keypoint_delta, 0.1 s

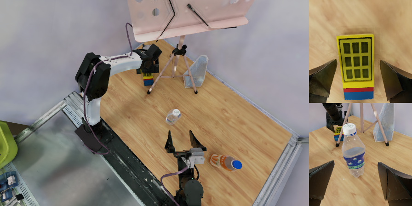R 113 556 58, -2 -5 100, 100 5 2, 85. L -43 713 478, -3 83 56, 100 -1 7, 85. Camera 750, 0 94 33, 100 0 0

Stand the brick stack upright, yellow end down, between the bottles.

R517476448516533508524535488 L496511496502504498493501496
